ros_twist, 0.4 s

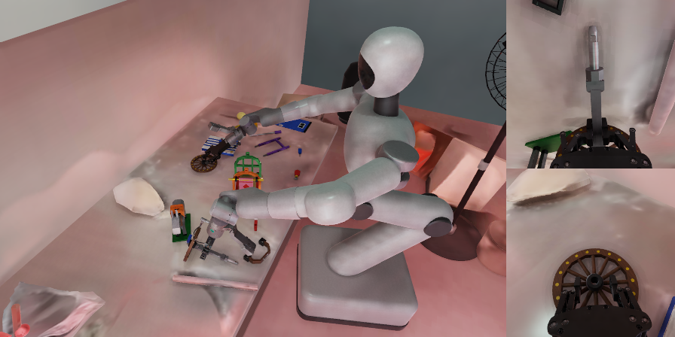R 706 -170 37, 75 43 -50, 49 -87 0, 41. L 590 346 45, 33 -6 -94, 14 99 -1, 12. Camera 349 975 1016, 8 -74 -66, -99 -11 0

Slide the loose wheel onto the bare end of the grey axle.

right_twist: {linear: {x: 0.013, y: 0.008, z: -0.010}, angular: {x: 0.00, y: 0.00, z: 0.00}}
right_gripper: {position: 0.040}
left_twist: {linear: {x: 0.000, y: 0.000, z: 0.000}, angular: {x: 0.00, y: 0.00, z: 0.00}}
left_gripper: {position: 0.000}
